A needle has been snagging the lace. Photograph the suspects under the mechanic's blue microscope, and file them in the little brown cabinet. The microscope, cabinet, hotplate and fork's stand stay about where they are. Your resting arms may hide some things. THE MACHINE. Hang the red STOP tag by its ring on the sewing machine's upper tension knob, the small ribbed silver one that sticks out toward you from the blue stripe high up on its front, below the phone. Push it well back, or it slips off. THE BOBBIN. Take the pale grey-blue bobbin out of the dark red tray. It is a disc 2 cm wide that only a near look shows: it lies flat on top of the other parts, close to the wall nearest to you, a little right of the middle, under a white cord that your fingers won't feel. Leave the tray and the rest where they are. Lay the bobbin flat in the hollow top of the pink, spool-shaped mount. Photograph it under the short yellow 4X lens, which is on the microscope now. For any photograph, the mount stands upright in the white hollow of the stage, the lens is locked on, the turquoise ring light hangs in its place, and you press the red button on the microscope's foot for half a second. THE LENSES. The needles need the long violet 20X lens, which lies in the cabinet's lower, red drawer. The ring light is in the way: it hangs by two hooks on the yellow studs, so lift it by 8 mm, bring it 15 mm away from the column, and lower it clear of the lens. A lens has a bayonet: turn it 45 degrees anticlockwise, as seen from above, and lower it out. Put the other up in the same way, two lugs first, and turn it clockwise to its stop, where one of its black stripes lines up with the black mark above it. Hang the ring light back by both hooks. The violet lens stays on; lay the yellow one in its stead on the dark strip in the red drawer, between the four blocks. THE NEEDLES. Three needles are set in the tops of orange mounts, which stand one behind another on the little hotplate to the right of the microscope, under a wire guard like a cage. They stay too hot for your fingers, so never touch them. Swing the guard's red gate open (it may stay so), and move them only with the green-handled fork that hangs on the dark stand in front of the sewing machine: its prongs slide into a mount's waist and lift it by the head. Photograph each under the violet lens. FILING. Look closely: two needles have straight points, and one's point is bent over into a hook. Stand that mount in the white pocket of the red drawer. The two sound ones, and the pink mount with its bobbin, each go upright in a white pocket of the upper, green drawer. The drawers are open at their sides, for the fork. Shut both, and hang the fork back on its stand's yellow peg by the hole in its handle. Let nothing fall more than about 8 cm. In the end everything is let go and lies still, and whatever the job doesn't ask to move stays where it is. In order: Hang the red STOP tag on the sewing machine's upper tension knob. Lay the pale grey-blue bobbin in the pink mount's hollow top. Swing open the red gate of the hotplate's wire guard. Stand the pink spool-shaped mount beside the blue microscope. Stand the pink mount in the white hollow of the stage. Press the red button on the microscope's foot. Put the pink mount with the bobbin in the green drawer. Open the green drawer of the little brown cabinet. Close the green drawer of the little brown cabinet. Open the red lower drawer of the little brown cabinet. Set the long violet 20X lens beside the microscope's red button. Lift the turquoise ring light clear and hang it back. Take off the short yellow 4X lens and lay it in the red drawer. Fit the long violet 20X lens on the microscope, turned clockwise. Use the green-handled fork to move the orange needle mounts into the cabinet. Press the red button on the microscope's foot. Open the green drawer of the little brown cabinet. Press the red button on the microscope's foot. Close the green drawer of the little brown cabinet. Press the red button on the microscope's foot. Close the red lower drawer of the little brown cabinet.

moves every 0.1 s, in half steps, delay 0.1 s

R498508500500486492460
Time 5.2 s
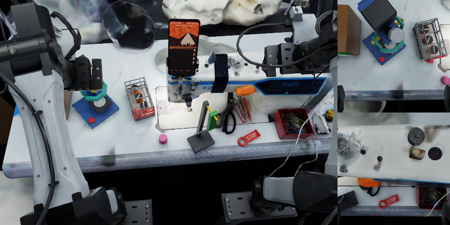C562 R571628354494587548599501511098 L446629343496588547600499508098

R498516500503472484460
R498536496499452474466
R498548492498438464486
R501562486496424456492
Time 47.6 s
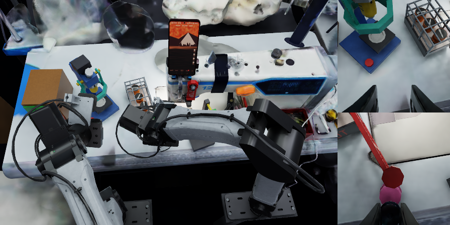C562 R496691334503592539600500494020 L449664332507571571600500491034

R506504510
R508504508
R508504508
R508504506
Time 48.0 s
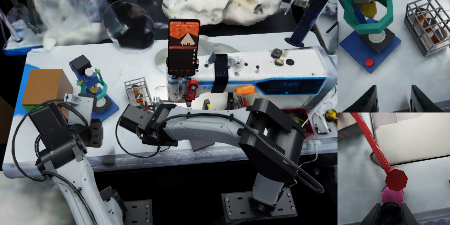C562 R496691334502592539600501494020 L449664332507571571600500491034

R506504506
R504502504
R502500504
hold
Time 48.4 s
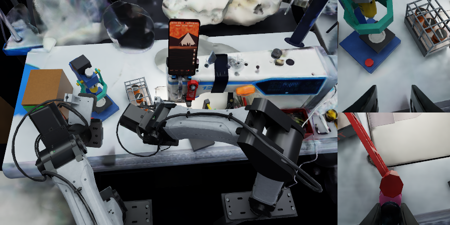C562 R496692335503592539600500493020 L449664332507571571600500491034

hold
R515484489500500496500 L520504505508516498509
R527470475500498494500 L540508510518532495509
R548448460498500492500 L570518509528556491505
R562428451496500492500 L594530505535574488500
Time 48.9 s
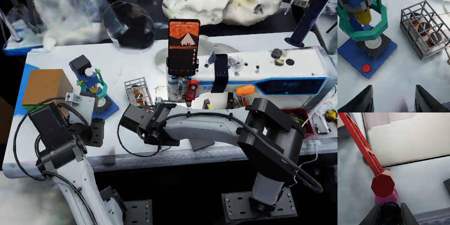C562 R498691334505592539600498492020 L451663333513567573599499483042

R569404443 L610536501543588486500
R573394437498500498500 L618538500551596486500
R565404443500500502500 L620548496553598485500
R552416450502498504500 L621552492553598485500
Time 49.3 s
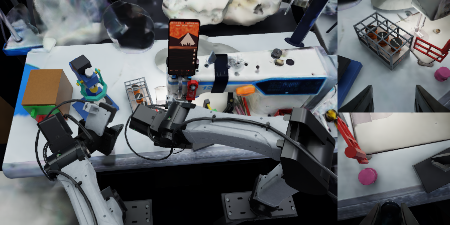C562 R507678327505592539600498492020 L464671333546553572585499447042

R538442466 L614552495549592486500
R525462475 L602552501545582486500
R515476485 L586556502533562488500
R504480490 L576560502525544487500
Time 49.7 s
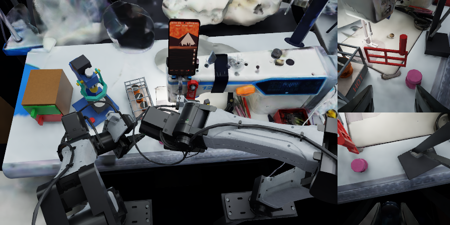C562 R512671323505592539600499492020 L480683334578538549553501415042

R500478494 L559552491511526488500
R498478494 L543544482499516488500
R498478494 L525520485494506490500
R496480496502498506500 L517510485494504490500
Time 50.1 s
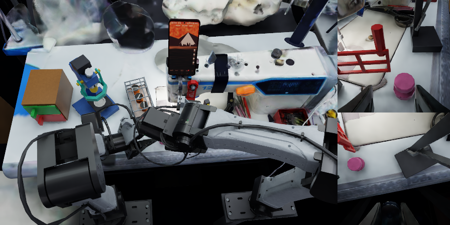C562 R513670322505592539600498492020 L488692334586533539540504409042

R498486498 L515504481492504492500
R498494500 L513506477490504492500
L515506475488504491500
L515506475488504491500
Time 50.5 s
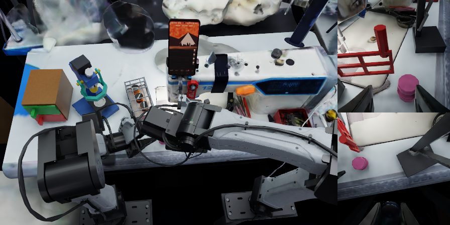C562 R513668322503592539600500492020 L488692335586532540540506409042

L513506477488502491500
L507506482490502494500
L504504490494500496500
L502502496
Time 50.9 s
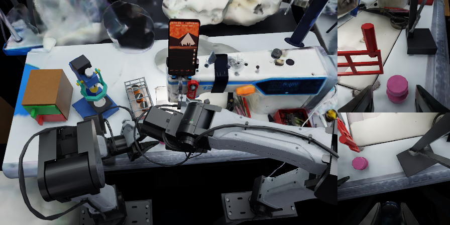C562 R513668322503592539600500492020 L490692332587531537539501408042

hold
hold
hold
L501500518510498502500
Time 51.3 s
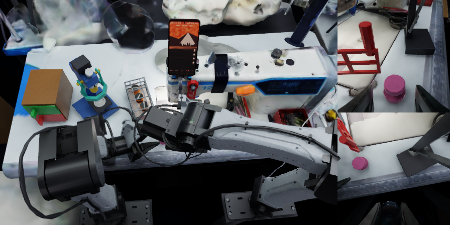C562 R513668322503592539600500492020 L490693332588531537539499408042

L504502536518496505500
L514510537518496505500
L518516533514496505500
L519528519502496504500
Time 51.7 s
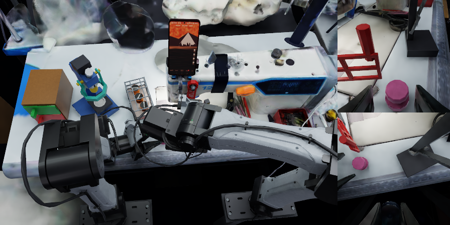C562 R513668322503592539600500492020 L493694333589529537538502407042

L518536507494496504500
L508528508496494504500
L499516512500494506500
L493504520506492506500
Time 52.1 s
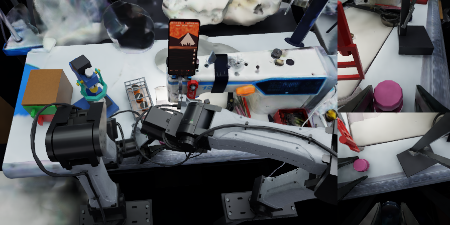C562 R513668322503592539600500492020 L497699332590529533536496407042

L491502518506494506500
L493504516504494506500
L493506514504494506500
L493504512504494506495
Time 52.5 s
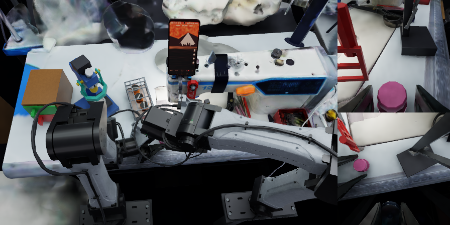C562 R513668322503592539600500492020 L497699333589529535537498407042

L496504508502496504495
L498504504500498504494
L498502500500500502494
L500502498498500500495
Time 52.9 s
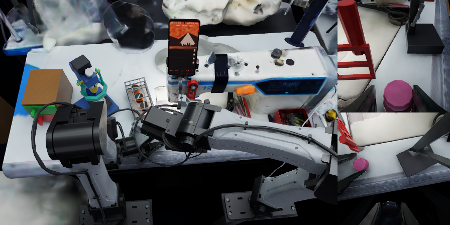C562 R513668322503592539600500492020 L496699334588530537539500408035

L500500498
hold
hold
hold
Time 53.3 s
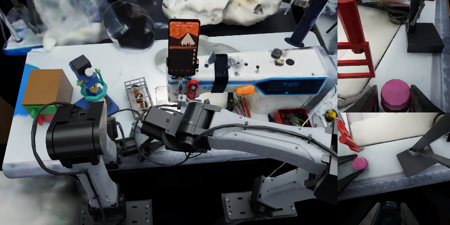C562 R513668322503592539600500492020 L496699334588531537539499408032

L500498502502500500495
L500498502502500500495
hold
hold
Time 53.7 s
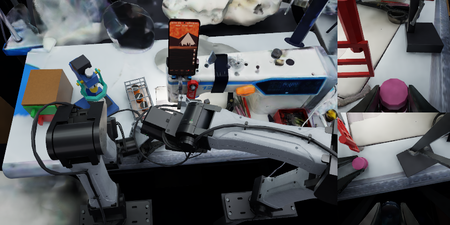C562 R513668322503592539600500492020 L496700334588531537539499408028

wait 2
L500498502502500500495
L500498502502500500495
L500498500502500500494
L500498500500500500495
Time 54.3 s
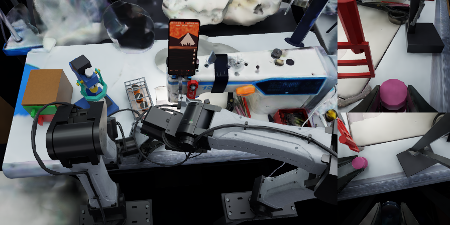C562 R513668322503592539600500492020 L496699334588531537539499408027

L500500500500500500495
L500500500500500500507
hold
hold
